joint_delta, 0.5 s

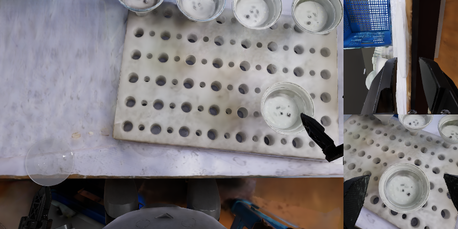R joints 23 -78 -73 -22 75 82 33, 228 -281 251, 74 30 -60, 37 -93 -2, 82. L joints 45 44 -9 27 66 -19 74, 77 284 3, 98 -16 -13, -13 2 -99, 24. Camera 143 5 701, 17 -4 -98, -1 -100 4

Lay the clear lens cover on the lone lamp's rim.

L490499508474483510468476
